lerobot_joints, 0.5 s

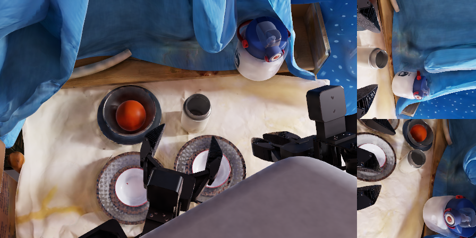R joints 29 -65 3 -147 -94 28 -49, 314 -189 155, 56 23 -80, 11 -97 -20, 22. L joints -9 38 -64 -125 31 12 41, 370 -54 171, 83 -48 -28, -50 -87 1, 92. Camera 139 28 887, 33 -9 -94, -26 -97 0
{"right_j1.pos": 28.8, "right_j2.pos": -65.2, "right_j3.pos": 2.8, "right_j4.pos": -146.7, "right_j5.pos": -94.1, "right_j6.pos": 28.4, "right_j7.pos": -48.8, "right_grip.pos": 23, "left_j1.pos": -8.8, "left_j2.pos": 38.4, "left_j3.pos": -64.5, "left_j4.pos": -124.7, "left_j5.pos": 31.1, "left_j6.pos": 12.4, "left_j7.pos": 41.2, "left_grip.pos": 100}

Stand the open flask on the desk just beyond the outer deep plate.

{"done": true}
